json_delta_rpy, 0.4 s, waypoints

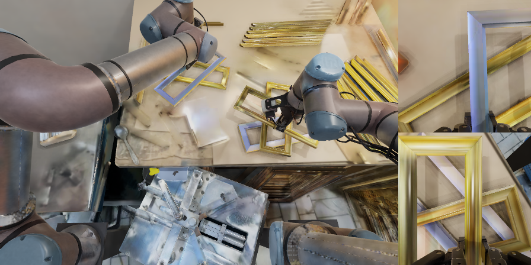R 400 -295 68, -1 0 -100, -85 52 1, 24. L 690 47 56, 0 0 -100, -68 -74 0, 24. Camera 82 5 750, 39 -1 -92, -1 -100 1

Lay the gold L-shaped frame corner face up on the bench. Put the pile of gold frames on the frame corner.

{"right": {"position": {"x": 11.8, "y": 117.4, "z": 14.2}, "rotation": {"roll": 0.1, "pitch": 0.0, "yaw": 30.8}, "grip": 0.00}, "left": {"position": {"x": -92.6, "y": 124.5, "z": 29.9}, "rotation": {"roll": 0.1, "pitch": 0.1, "yaw": -9.1}, "grip": 0.00}}
